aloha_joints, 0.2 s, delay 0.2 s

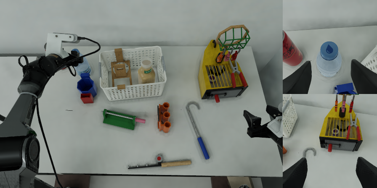R joints -41 45 -41 49 61 -66, 234 -304 266, 80 17 -57, 21 -98 0, 63. L joints 4 100 -76 -22 25 23, 492 311 194, 73 -5 -68, -7 -100 0, 50. Camera 3 14 854, 44 3 -90, 2 -100 -3
[0.077, 1.748, -1.324, -0.375, 0.438, 0.403, 0.57, -0.709, 0.788, -0.723, 0.859, 1.073, -1.155, 0.71]

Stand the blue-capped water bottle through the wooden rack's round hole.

[0.069, 1.820, -1.366, -0.382, 0.408, 0.407, 0.57, -0.711, 0.788, -0.723, 0.861, 1.075, -1.156, 0.72]
